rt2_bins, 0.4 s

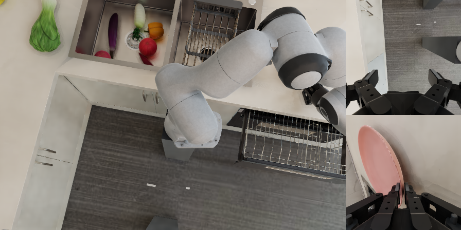R -449 -511 234, 38 -67 -64, -5 67 -74, 7. L 334 242 534, 1 -1 -100, -100 2 -1, 85. Camera -6 -7 1498, 4 -21 -98, -98 -18 0

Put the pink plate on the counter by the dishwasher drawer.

0 128 128 128 128 128 128 189 128 128 128 128 128 128 0
